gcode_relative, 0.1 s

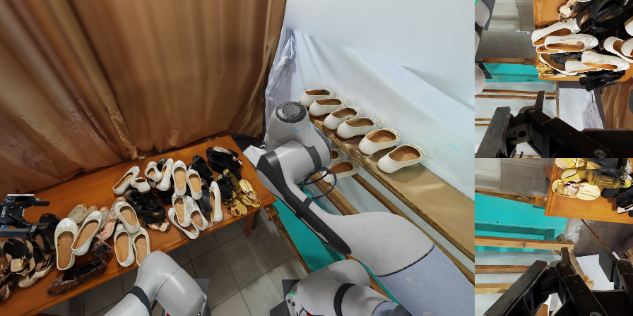R 359 -81 524, 33 -7 -94, 74 64 21, 38. L 174 693 465, 36 -61 -71, 86 51 0, 88. Camera -129 70 1092, 68 -2 -73, 0 -100 3

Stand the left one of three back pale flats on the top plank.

T1 G91 G1 X8.4 Y23.8 Z-14.3 A-0.5 B-1.1 C2.3 S38.2
